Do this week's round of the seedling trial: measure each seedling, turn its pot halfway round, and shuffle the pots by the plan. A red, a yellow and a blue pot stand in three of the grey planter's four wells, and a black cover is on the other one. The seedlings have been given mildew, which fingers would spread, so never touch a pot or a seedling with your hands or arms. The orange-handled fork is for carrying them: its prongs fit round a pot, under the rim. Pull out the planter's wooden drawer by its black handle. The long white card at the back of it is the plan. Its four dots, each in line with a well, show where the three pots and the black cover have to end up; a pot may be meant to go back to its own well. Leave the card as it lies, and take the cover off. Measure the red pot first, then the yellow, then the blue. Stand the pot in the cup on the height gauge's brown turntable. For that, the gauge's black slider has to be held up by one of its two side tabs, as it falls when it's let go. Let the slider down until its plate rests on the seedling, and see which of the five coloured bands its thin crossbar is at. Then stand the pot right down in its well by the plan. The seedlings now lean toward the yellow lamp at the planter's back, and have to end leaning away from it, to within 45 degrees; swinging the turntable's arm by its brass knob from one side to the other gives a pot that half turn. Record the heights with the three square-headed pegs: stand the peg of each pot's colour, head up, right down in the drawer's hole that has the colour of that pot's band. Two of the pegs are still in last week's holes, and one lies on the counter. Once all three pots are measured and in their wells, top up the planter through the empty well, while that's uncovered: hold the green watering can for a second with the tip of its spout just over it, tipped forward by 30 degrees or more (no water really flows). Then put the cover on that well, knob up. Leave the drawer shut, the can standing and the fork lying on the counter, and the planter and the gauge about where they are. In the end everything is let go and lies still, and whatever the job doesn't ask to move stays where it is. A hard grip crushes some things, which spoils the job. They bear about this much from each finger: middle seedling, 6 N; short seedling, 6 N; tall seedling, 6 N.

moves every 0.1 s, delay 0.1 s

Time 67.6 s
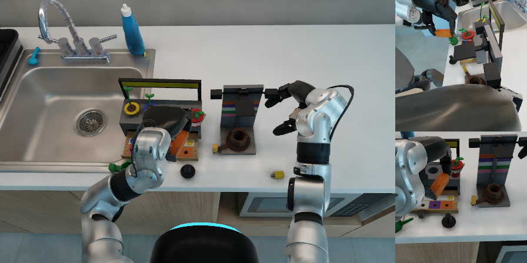C559 R537642345413547486499526597091e548632292 L484643328539591487539497592067e444641291

L474504518499495499490
L475505518499495499490
L481503514499497499490
L486504512
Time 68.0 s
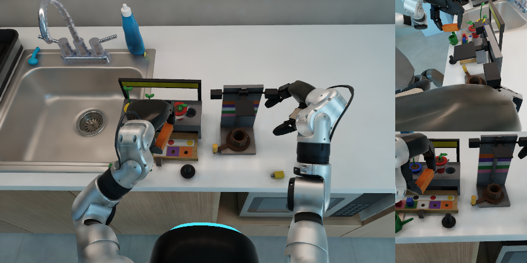C559 R537642345413547486499526597091e548632292 L476645334540591489533497594067e441641289

L490505511499498499490
L492506511
L494505509
L494505507
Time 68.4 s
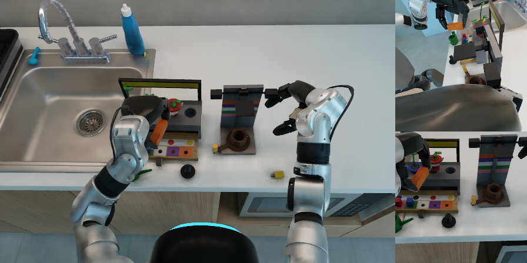C559 R537642345413547486499526597091e548632292 L474647338540591489532497595067e440642289

L495504506
L495504506499499499490
L495504507
L496502504
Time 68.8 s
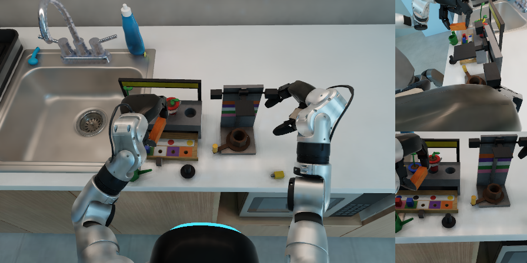C559 R537642345413547486499526597091e548632292 L473648340540591490531497595067e440642289

L497501502
hold
hold
hold
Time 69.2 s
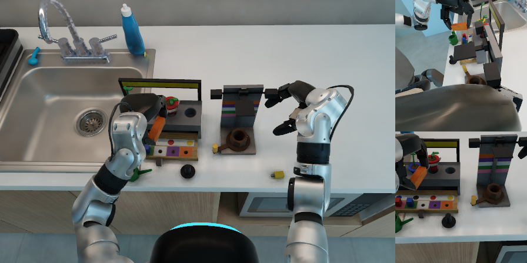C559 R537642345413547486499526597091e548632292 L472648340540591490531497595067e440642289

hold
hold
hold
hold
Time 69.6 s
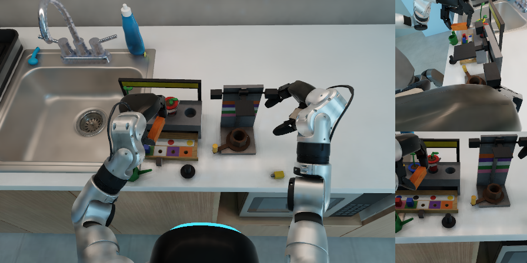C559 R537642345413547486499526597091e548632292 L472648340541590489531497595067e440642288

hold
hold
L495500502500506500490
L489500504500513500490
L486499505500518500490
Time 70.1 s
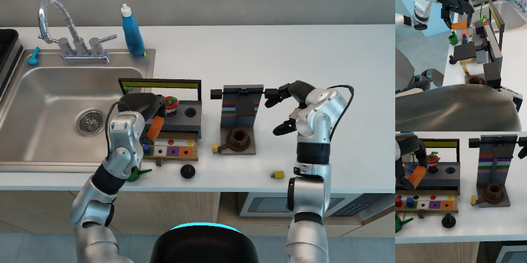C559 R537642345413547486499526597091e548632292 L470648341540591487536498593067e439641288

L488498506501520500490
L490499506501521499490
L490499506500521499490
L495501504500514499490
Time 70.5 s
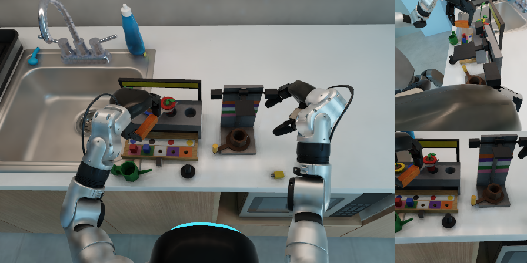C559 R537642345413547486499526597091e548632292 L465649343535591478556498583067e436639287

L499504502500507499490
L502509500
L502513500
L502511500
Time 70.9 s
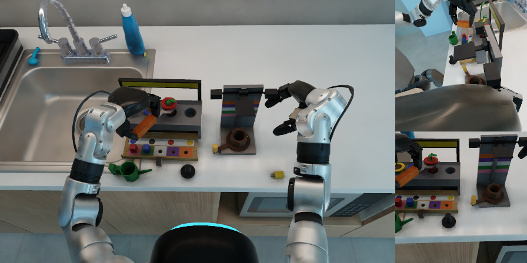C559 R537642345413547486499526597091e548632292 L464652343535591476560497580067e435639287

L502509500
L502508500
L501509500
L501509500
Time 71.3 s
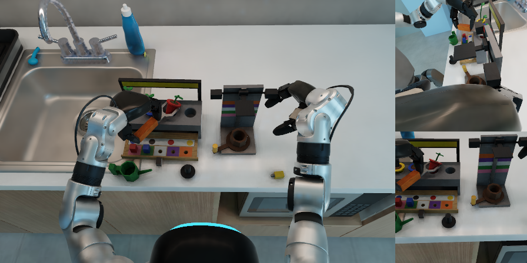C559 R537642345413547486499526597091e548632292 L465655343536590476561497579067e435641286

L501509500
L501509500
L501505500
L500503500
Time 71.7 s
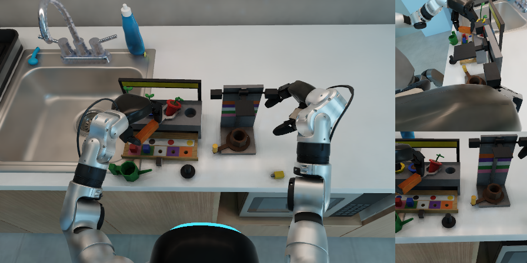C559 R537642345413547486499526597091e548632292 L465657343536590476561497579067e436641285

hold
hold
hold
hold
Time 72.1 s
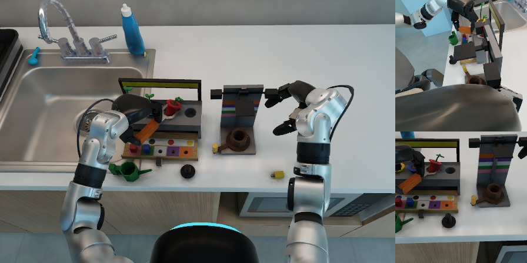C559 R537642345413547486499526597092e548632292 L465657343536590477561497579067e436642285

L501499499
L502498499
L503497500
L504496501499501501490
L504495502
L503495503
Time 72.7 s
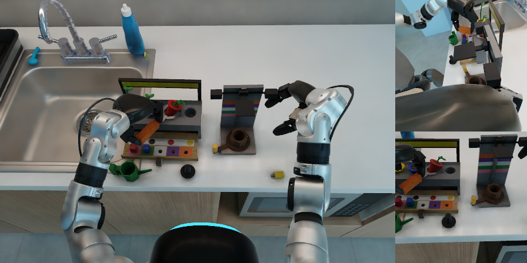C559 R537642345413547486499526597092e548632292 L465657343535590475561498579067e436641286

L503495503
L504494503
L503495503
L502496502
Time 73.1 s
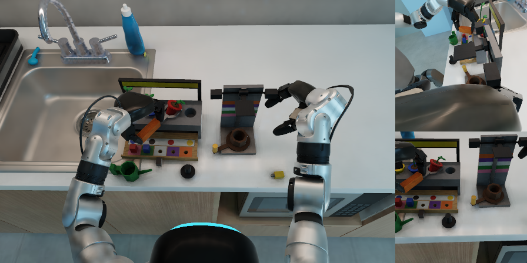C559 R537642345413547486499526597092e548632292 L466656344535590475561499579067e437641287

L501497501
L501496501
L501496501
L501496501
L501497501
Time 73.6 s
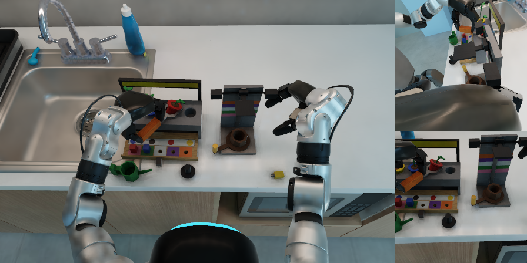C559 R537642345413547486499526597092e548632292 L466656344534590475561499579067e437640287

L501498500
hold
hold
hold
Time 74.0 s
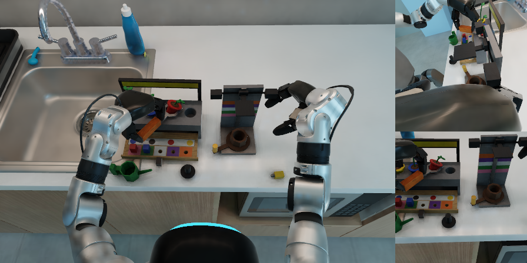C559 R537642345413547486499526597092e548632292 L466655344534591475562498579067e437640287

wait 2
L500499500
L500498500
L500497501
L500496501
L500496501
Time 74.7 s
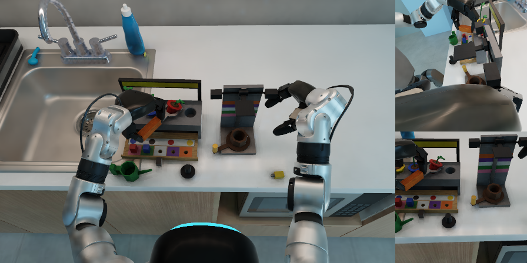C559 R537642345413547486499526597092e548632292 L467655345534591475562498578067e437640287

L499496500
L499496500
L498495499
L499496499
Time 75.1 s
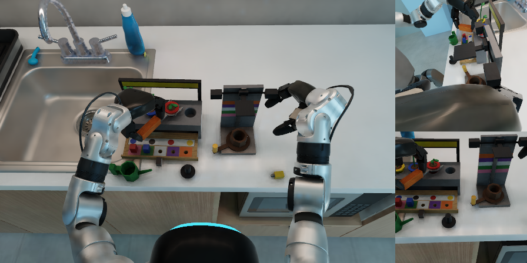C559 R537642345413547486499526597092e548632292 L466654344533591475562499579067e437639288

L500497500
hold
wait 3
L499501499
L498503499
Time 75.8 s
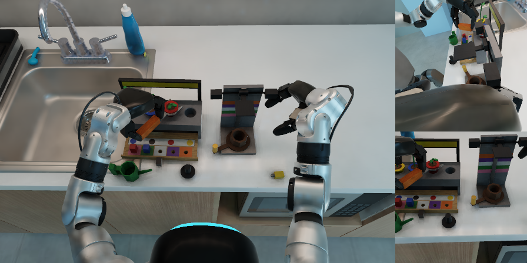C559 R537642345413547486499526597092e548632292 L466653344534591475562499579067e437639287

L498505499
L499506498501500500490
L499508498
L499509498
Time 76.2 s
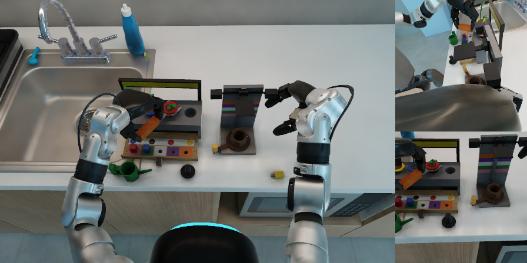C559 R537642345413547486499526597092e548632292 L466655344534591476562498579067e436640287

L498509499
L499510499
L499507499
L499505499
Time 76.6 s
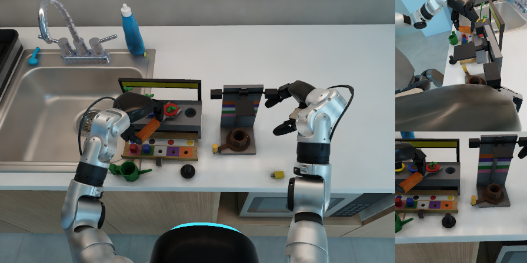C559 R537642345413547486499526597092e548632292 L466657344535590476561497579067e436641286

L499504499
L499504499
L499504499
L500503500
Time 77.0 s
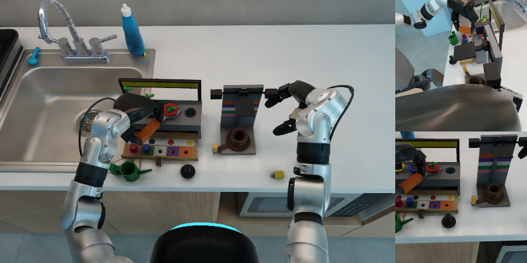C559 R537642345413547486499526597092e548632292 L465657344535591476561497579067e436641286

hold
hold
hold
hold
